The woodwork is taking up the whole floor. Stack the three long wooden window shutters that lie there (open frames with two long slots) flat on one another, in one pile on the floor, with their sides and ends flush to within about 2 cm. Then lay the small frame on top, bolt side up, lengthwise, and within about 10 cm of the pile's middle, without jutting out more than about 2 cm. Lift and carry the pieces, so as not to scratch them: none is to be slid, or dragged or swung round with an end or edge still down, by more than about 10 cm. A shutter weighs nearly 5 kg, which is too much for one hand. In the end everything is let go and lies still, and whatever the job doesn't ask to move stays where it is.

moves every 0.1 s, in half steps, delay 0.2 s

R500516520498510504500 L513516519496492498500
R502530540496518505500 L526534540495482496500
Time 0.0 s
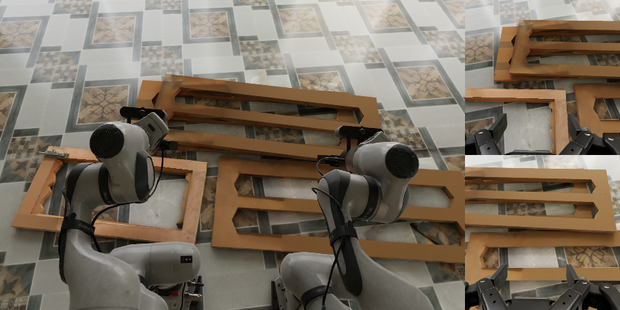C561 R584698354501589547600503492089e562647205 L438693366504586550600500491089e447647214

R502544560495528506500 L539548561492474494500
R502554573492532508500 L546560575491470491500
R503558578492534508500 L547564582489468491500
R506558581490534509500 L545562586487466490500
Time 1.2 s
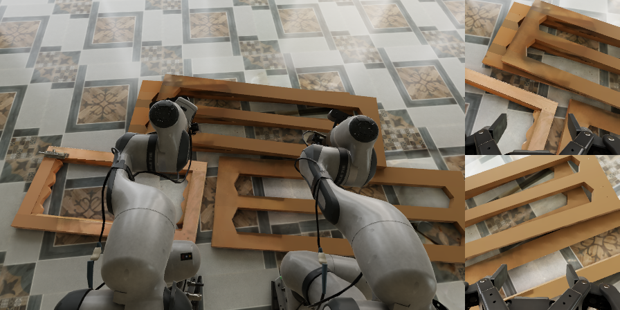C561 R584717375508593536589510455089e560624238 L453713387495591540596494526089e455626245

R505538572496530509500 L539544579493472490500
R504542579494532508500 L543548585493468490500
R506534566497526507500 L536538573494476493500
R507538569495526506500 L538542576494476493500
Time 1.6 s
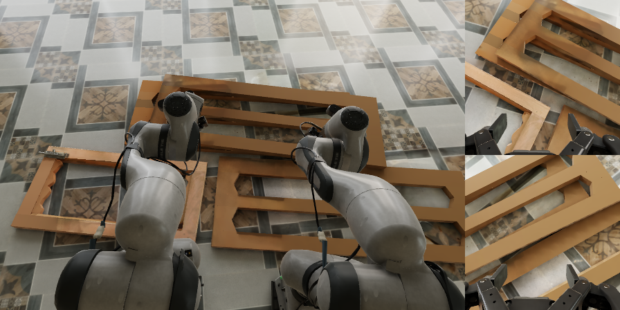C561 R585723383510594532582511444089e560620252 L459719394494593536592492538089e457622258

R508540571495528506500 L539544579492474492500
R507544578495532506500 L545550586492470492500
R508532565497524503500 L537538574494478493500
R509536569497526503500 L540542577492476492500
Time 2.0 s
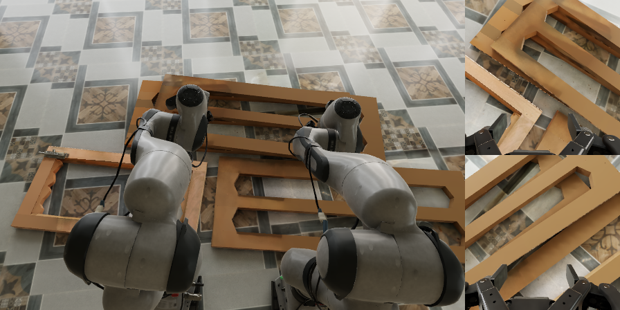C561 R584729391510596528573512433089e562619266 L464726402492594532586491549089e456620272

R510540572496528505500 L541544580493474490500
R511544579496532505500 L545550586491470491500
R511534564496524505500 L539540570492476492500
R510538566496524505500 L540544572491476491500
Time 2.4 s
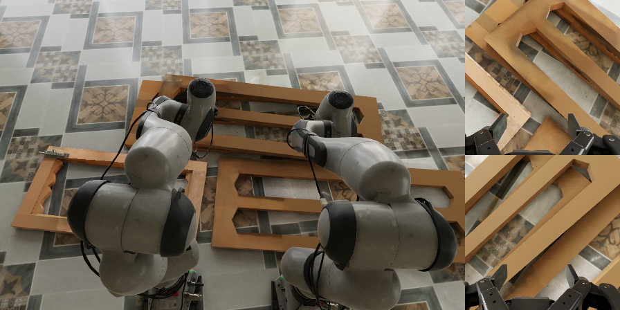C561 R584735399510597524563512424089e565620278 L469732410491595528580490559089e453620287

R509540568494528504500 L541548575491472491500
R509544574493532506500 L547552582491470491500
R507534558494524504500 L542540569492476492500
R506536560491524505500 L544546572492476492500
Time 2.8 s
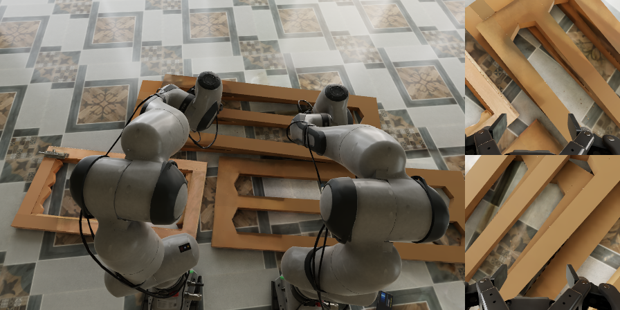C561 R585741408510597521552513416089e568622290 L474739419491597523572490569089e448623301

R507538562491528505500 L543548576492472494500
R507542569489532504500 L544552583492470494500
R503532556492524503500 L537542569493476497500
R504536559492524503500 L537548574493476497500
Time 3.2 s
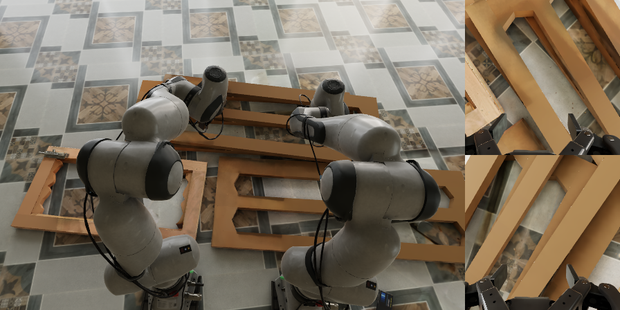C561 R585748416508598517541513409089e571626301 L480745426493598519562490578089e444629314

R508540561489528504500 L538550576491474496500
R509544568489532504500 L543554585491470496500
R511534555490524502500 L536542573495476498500
R508538561492526503500 L537548575495476498500
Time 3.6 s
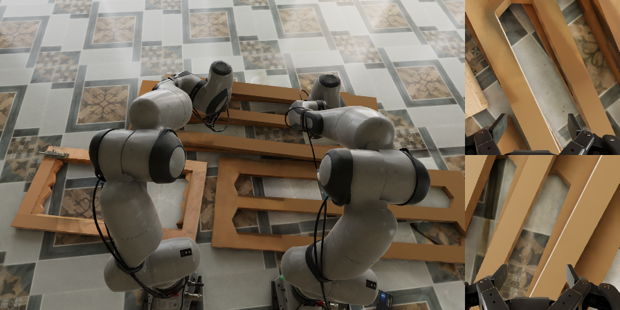C561 R585754424507599513528511405089e573632311 L485752434494599513552492585089e444636326

R507540562491528505500 L538550578495472498500
R507542569490532507500 L541552586493470497500
R504532554491526505500 L536542573495476498500
R503536558490526507500 L539546574495476498500
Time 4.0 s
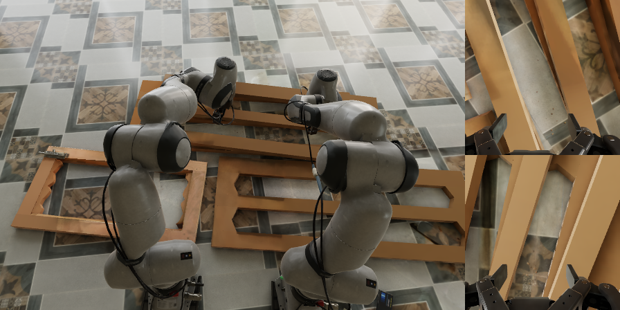C561 R586760432506599510516509402089e575639320 L490759442496600509541494591089e446646336

R501534557490528507500 L540546572493474497500
R500532559492528508500 L538542572493474497500
R500530555493524506500 L538540567494476495500
R499522541493518506500 L531530553495482496500
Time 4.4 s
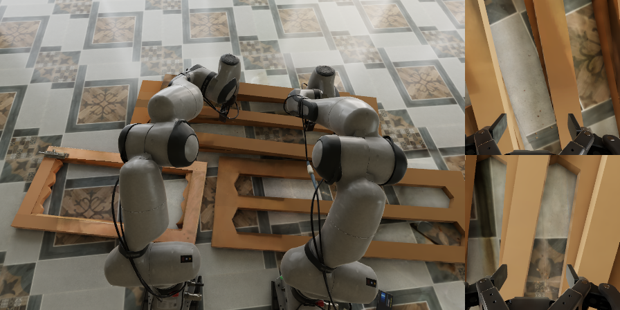C561 R587766439504600506504506400089e576647328 L495765450497600505531496595089e450656344

R498516534494516504500 L527524547497484497500
R499512528494514504500 L523518541497486497500
R498508525494514504500 L521514538498486499500
R499506522496512505500 L520512535498488499500
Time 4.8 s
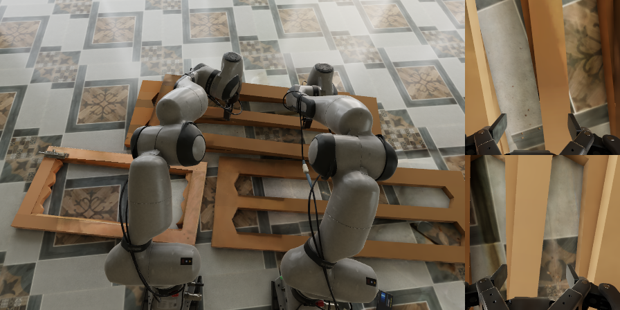C561 R587771445503600504496504400089e576655334 L498770455498600502523498597089e453666349

R498504519497512503500 L518512532498488499500
R499504517497512503500 L519512530498488499500
R498504514495512502500 L518512528498490499500
R498504514494510504500 L518512528498490499500
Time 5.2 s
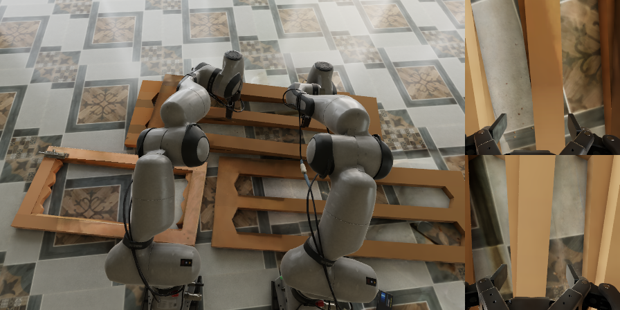C561 R587773448501600503491503400089e577659337 L500772458499600501519499598089e455672351

R498502510495508502500 L515508524499492497500
R499498508497506503500 L511504520501492498500
R498496504497506501500 L509502515
R497494501497506501500 L506498511
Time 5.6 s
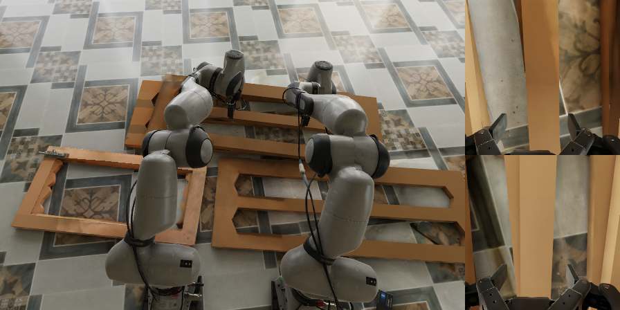C561 R587774450501600502488502401089e577662338 L501774460500600500516500599089e457676352

R496492498497504501500 L506498511
R497492497 L507498510
R499494497 L505498509
R499496497 L504500506
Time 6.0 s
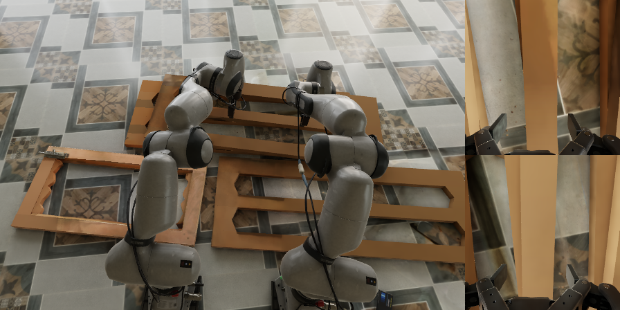C561 R587774451501600502487502401089e576662339 L502774461500600500515500599089e458677353

L503500503
hold
hold
hold
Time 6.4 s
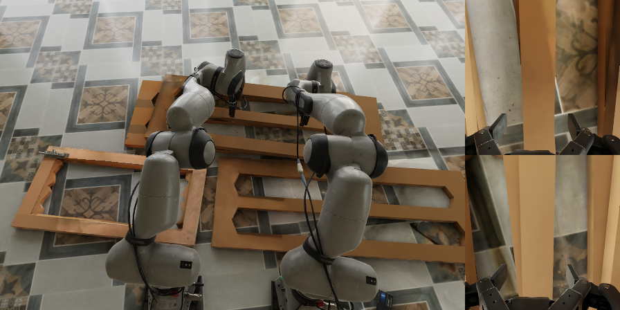C561 R586773451500600501486501401089e576662339 L503773462500600501514499599089e459679353

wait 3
R500520500 L498520499
R499534502 L498534499
R499544502 L498544499
R499546506 L499546502
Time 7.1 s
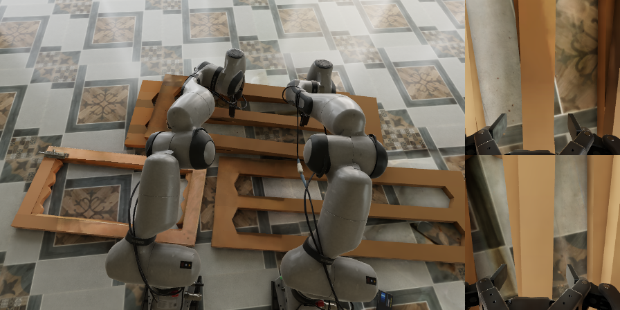C561 R586774450500600500486500401089e576663339 L502774462500600500513500599089e459680353

R500540511 L504540506
R502532516 L505532509
R501526518 L507526510
R501518518 L506516511
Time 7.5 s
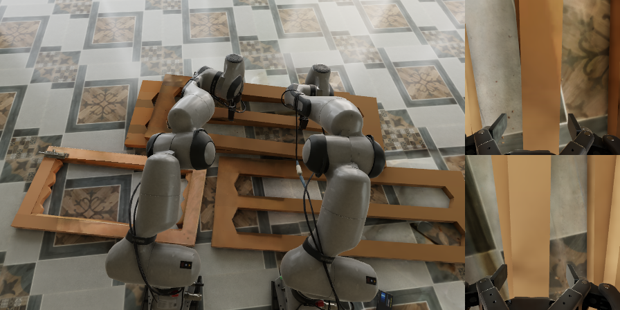C561 R586780449500600498486498401089e576665340 L501781461499600499513502599089e459682354

R501518518 L506516511
R502518516 L506516511
R502520516 L506520511
R502518516 L506518511
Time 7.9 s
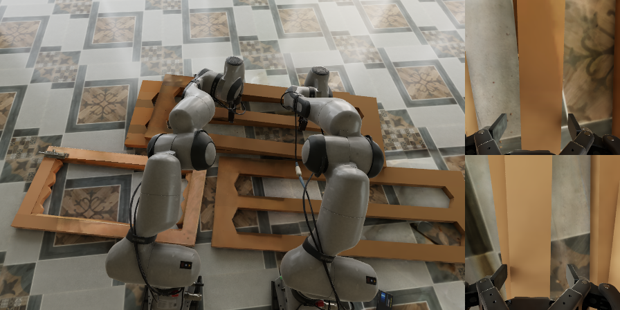C561 R586783449500600498486498401089e576667341 L502783461499600499513502599089e459684354

R502514516 L506514511
R502508516 L503508512
R502504516 L503504512
R502504516 L503502512
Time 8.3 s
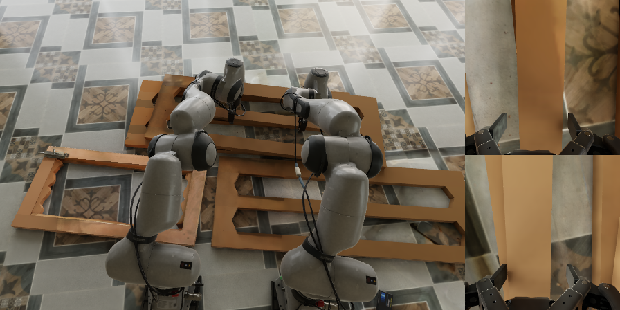C561 R586785449500600498486498401089e576668341 L502785461499600498513502599089e460685354

R501504513 L505502509
R500504509 L505502504
R500502504
hold
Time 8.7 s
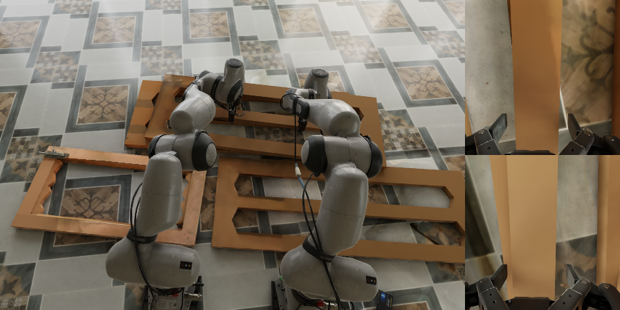C561 R586785450500600500486500401089e576668342 L502786462500600500513500599089e460685354

hold
hold
R501500498499500502460 L498500499500502500460
R501500498497500501460 L498500499498502499460
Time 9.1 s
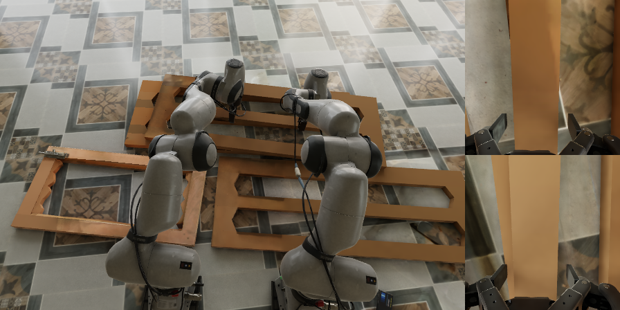C561 R586786451500600501486501401089e576669342 L502786462500600501513499599089e460685354

R501500498498500499460 L498500499498502499460
R499500497498500499460 L498500499498502499460
R500500496498500499460 L499500497497502501460
R499500497500500500460 L500500500500500500460
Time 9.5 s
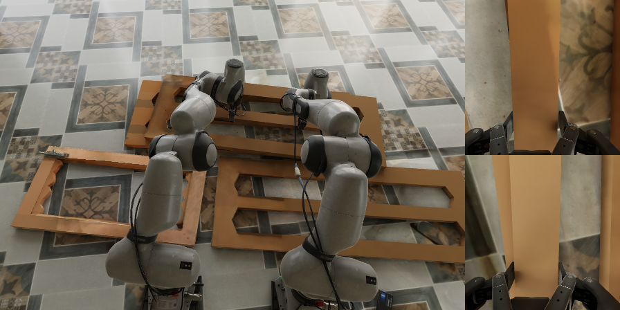C561 R586786451500600501486501401062e576669342 L502786462500600501514499599062e460686354

R499500497500500500460 L500500500500500500460
R499500497500500500460 L500500500500500500460
hold
L500500500
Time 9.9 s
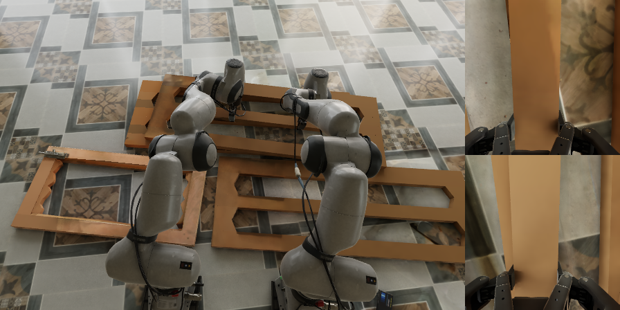C561 R586786451500600501486501401058e576669342 L502786462500600500514500599058e460686354

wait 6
R499492497 L500492500
R499484497 L500484500
R499484497 L500484500
R499484497 L500484500
R499484497 L500484500
R499484497 L500484500
R499484497 L500484500
R499484497 L500484500
R499484497 L500484500
R499484497 L500484500
R499474497 L500474500
R499464497 L500464500
R499464497 L498464499
R499464497 L498464499
R499464497 L500464500
R501464498 L500464500
R501464498 L500464500
R502466501 L500466500
R502470505 L500468504
R503474512 L500472509
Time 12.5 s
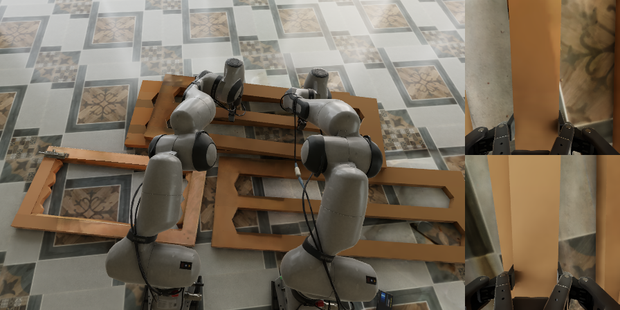C561 R586785449500600500485500401058e576668341 L502785461500600499514501599058e460685354

R504476515 L502476510
R503482512 L503482508
R502488510 L502488505
R502496505 L501496503
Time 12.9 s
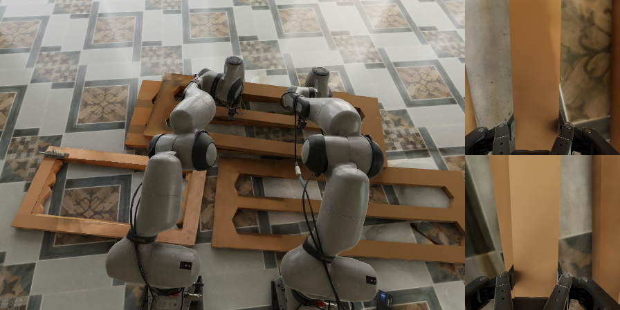C561 R586782450500600500485500401058e576666341 L502782462500600499515501599058e460684354

R503502503
R501506503 L501506498
R501506503 L500506500
R500504504 L499506502
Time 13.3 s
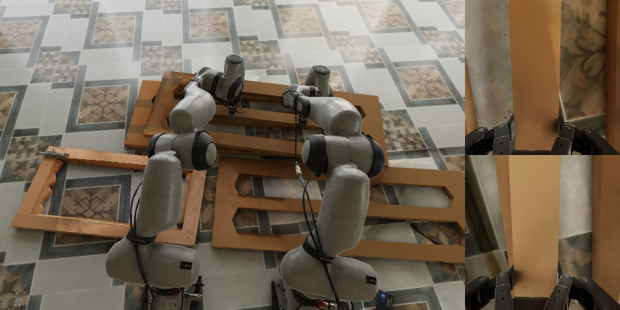C561 R586781450500600501485501401058e576666340 L502781462500600500514500599058e460683354

R499504506 L500504504
R499502506 L499502506
R499502506 L498500505
R499502506 L498500505
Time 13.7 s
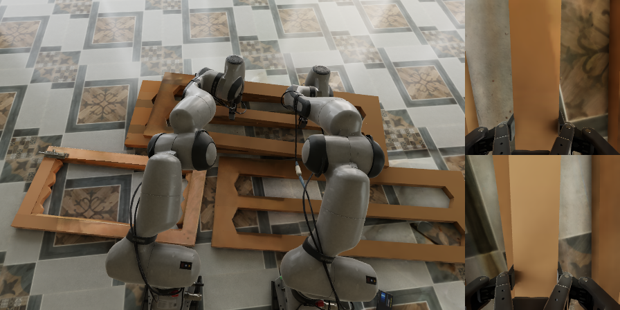C561 R586781450500600500485500401058e576666340 L502781462500600499514501599058e460683354

R494488508 L493484506
R489476510 L488472508
R476468514500498500490 L474464508
R463464514 L462462507
R448468514497496501490 L446464504500496500490
R437472514 L436470502
R428480514496496500490 L427478502498496499490
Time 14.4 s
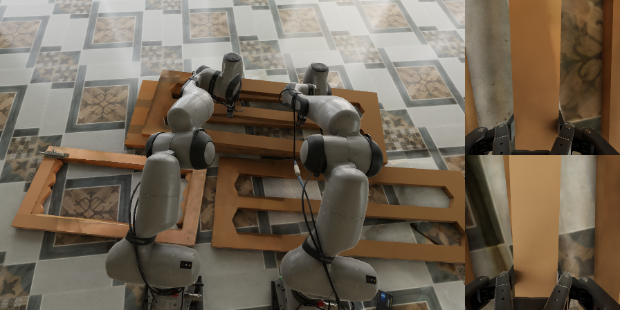C561 R583778453500600502487502401058e574666341 L499778463500600501513499599058e458681354

R423486516496496500490 L421486504
R421496520496496500490 L419492506498496499490
R424502523e472538518 L422496507
R445510520 L444500508
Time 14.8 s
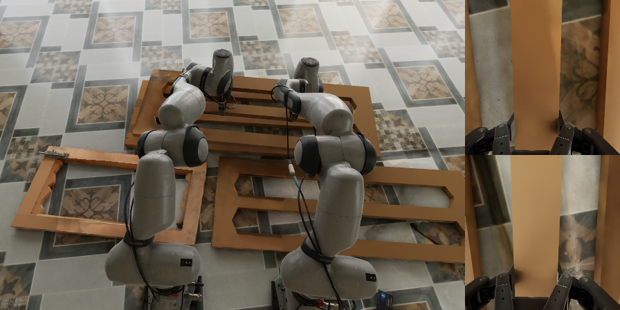C561 R573774455500600502491502400058e570666341 L488775464499600500509500600058e453677353

R452518518496498500490 L450506509501500498490e483496499
R460522517 L459508508
R469524515 L468508508
R483532510 L480518506
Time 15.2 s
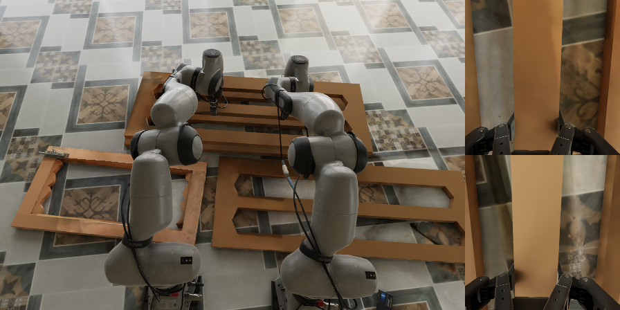C561 R563774458500600502493502400058e566669343 L478776464499600499506501600058e449676353

R493538506 L491524505
R501542503 L500528504
R506538501496504498490 L506524507501506498490
R507538503 L507528510501506498490e506522507
